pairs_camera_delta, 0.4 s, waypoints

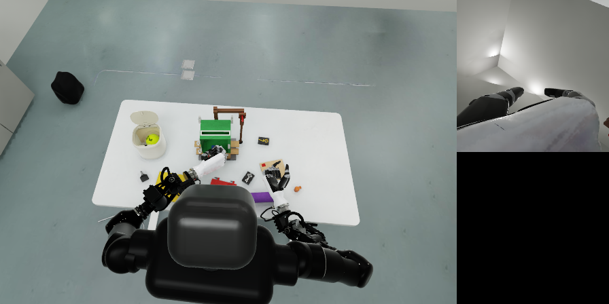R 228 49 1084, 51 -84 17, -75 -33 57, 27, tips -25 135 201, -32 179 214, -39 127 163, -60 130 156, -82 134 150. L -56 -6 1159, 1 -53 85, 100 0 -1, 34, tips 28 110 189, 30 181 200, 37 127 148, 58 132 141, 79 136 135. Camera 1099, -1 -47 -88

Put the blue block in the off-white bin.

R: position x=+0 y=+0 z=+0 rotation rx=+0.1 ry=-0.1 rz=+0.0 grip=+4 thumb thumb_x=+0 thumb_y=+0 thumb_z=+0 index index_x=+0 index_y=-1 index_z=+0 ring ring_x=+0 ring_y=+0 ring_z=+0 | L: position x=-7 y=+29 z=-16 rotation rx=+4.7 ry=-2.7 rz=+3.1 grip=-14 index index_x=+0 index_y=+0 index_z=+0
